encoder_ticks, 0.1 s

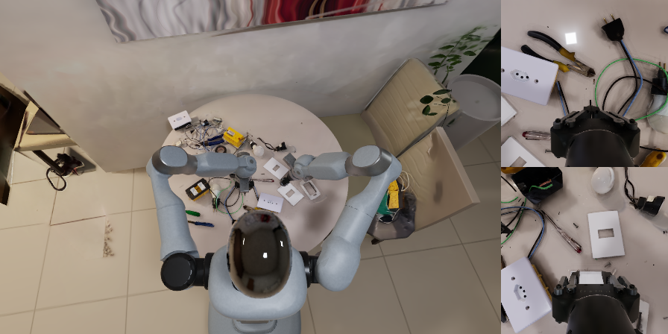R joints 44 63 -122 97 117 -23 4, 494 -162 49, 21 18 -96, 66 -75 0, 44. L joints 150 73 -80 -90 3 -15 52, 440 42 35, 0 0 -100, -2 100 0, 2. Camera -115 18 1378, 46 0 -89, -1 -100 0
2551,2765,658,3154,3378,1790,2099,44,3756,2873,1137,1021,2085,1878,2639,2

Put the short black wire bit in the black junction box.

2551,2765,658,3154,3378,1790,2099,44,3756,2873,1138,1020,2084,1877,2640,0
